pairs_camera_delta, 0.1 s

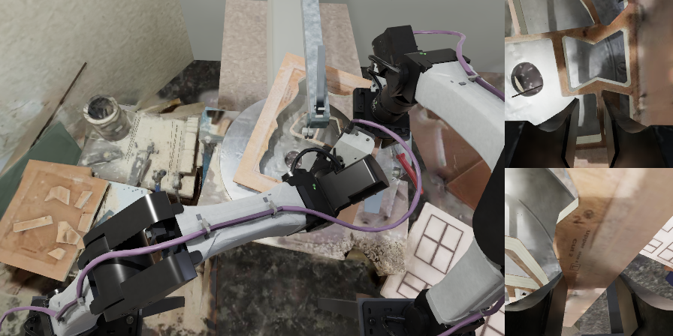R 247 -57 744, 1 19 98, 100 5 -2, 51. L 151 27 735, 30 -32 90, 88 47 -13, 27. Camera 738, 0 -32 -95

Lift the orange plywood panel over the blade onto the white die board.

R: position x=-1 y=-8 z=-2 rotation rx=+1.4 ry=-0.2 rz=-0.6 grip=-31 | L: position x=-16 y=+1 z=-82 rotation rx=+0.8 ry=+1.1 rz=-0.9 grip=-1
